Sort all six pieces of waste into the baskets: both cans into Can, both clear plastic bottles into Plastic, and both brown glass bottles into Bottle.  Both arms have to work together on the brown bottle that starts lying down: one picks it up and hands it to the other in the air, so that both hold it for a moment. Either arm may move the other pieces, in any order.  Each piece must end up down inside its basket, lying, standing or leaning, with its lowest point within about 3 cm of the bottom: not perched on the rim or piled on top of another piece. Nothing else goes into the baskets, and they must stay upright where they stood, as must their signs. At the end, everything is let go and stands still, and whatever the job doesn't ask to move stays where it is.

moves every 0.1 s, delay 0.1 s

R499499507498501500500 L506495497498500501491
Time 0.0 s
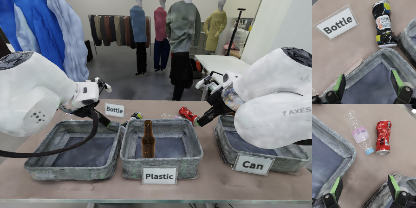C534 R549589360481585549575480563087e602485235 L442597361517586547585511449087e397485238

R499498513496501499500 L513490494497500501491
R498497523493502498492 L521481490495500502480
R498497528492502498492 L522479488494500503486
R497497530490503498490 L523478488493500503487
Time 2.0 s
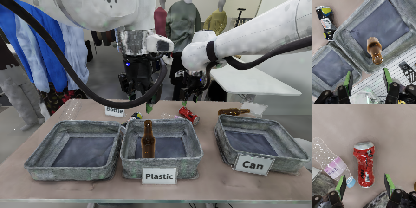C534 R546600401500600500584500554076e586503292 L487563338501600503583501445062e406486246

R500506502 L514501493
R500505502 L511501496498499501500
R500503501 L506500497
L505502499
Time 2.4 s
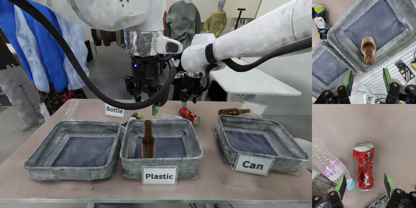C534 R546602402500600500584500554076e585504293 L491564336500600500584500445062e408486249

L503505499
L502507500
L503508500
L502506500
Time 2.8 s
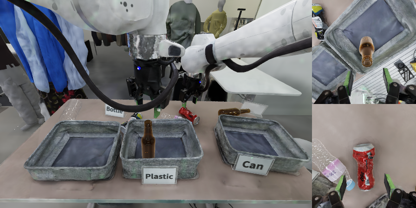C534 R546602402500600500584500554076e585504293 L493566335500600500584500445062e409486250

L501503500
hold
hold
hold
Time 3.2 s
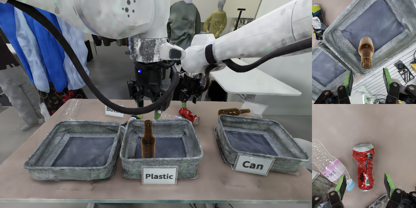C534 R546602402500600500584500554076e585504293 L493567335500600500584500445062e409486250

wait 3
R500508500 L500506501
R500515501499499500500 L499513501
R500525501 L499522502
R500525502 L500523502
R500518501 L500517502499501500500
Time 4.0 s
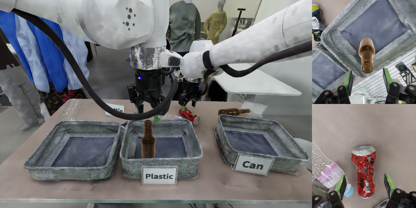C534 R546609402500600499584500555076e585506295 L493573335500600500584500446062e409486251

R500513500 L500512501
R500511500 L500511501
R500513500 L500511501
R500511500 L500510500
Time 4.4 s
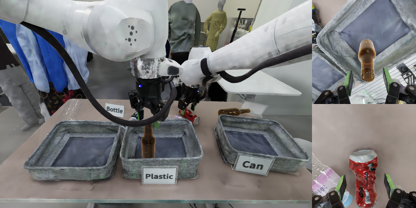C534 R546615402500600499584500555076e584508297 L493578336500600499583500445062e410487252

R500507500 L500507500
R500505500 L500506500
R500507500 L500507501
R500508500 L500507501
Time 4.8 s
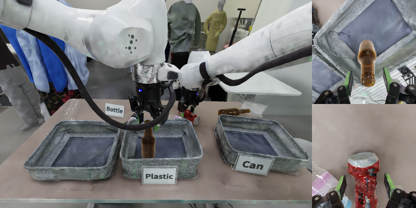C534 R546618402500600499584500555076e584509298 L493581336500600499583500445062e410487253

R500506500 L500506501
R500503500500499500460 L500504500500500500460
R500501500500499500460 L500502500500500500460
R500500500500500500460 L500502500500500500460
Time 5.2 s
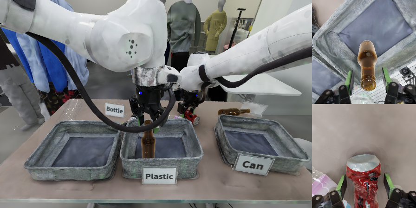C534 R546621402500600499583500555069e584509298 L493582336500600499583500445054e411487253

R500500500500500500460 L500501501500500500460
R500500500500500500460 L500501500500500500460
R500500500500500500460 L500501500500500500469
R500501500500500500460 L500501500500500500471
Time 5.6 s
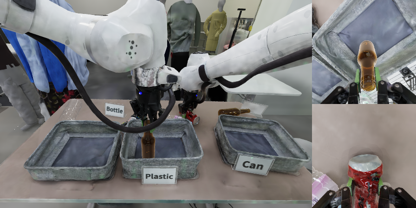C534 R546621402500600500583500555044e584509298 L493582336500600499583500445029e411487253

R500501500500500500460 L500501500500500500471
R500491500500500500460 L500493500500500500471
R500482500 L500484500
R503463497499503500490 L499466500
